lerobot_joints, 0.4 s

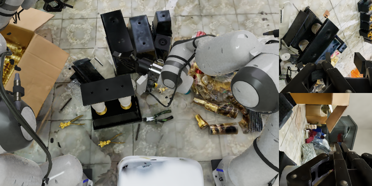R joints 9 26 25 -130 148 117 -88, 512 119 210, 50 87 1, -2 1 100, 8. L joints 22 3 -19 -105 -40 118 147, 643 259 419, 27 -57 -78, 69 -45 57, 50. Camera -31 41 1134, 36 -1 -93, -7 -100 -2
{"right_j1.pos": 8.9, "right_j2.pos": 25.9, "right_j3.pos": 25.3, "right_j4.pos": -130.3, "right_j5.pos": 148.0, "right_j6.pos": 117.3, "right_j7.pos": -88.4, "right_grip.pos": 9, "left_j1.pos": 22.3, "left_j2.pos": 3.5, "left_j3.pos": -19.2, "left_j4.pos": -104.6, "left_j5.pos": -40.0, "left_j6.pos": 117.8, "left_j7.pos": 146.8, "left_grip.pos": 56}

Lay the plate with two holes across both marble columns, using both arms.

{"right_j1.pos": 8.8, "right_j2.pos": 25.4, "right_j3.pos": 25.3, "right_j4.pos": -130.7, "right_j5.pos": 147.9, "right_j6.pos": 117.5, "right_j7.pos": -88.1, "right_grip.pos": 0, "left_j1.pos": 22.3, "left_j2.pos": 3.5, "left_j3.pos": -19.2, "left_j4.pos": -104.6, "left_j5.pos": -40.0, "left_j6.pos": 117.8, "left_j7.pos": 146.8, "left_grip.pos": 56}
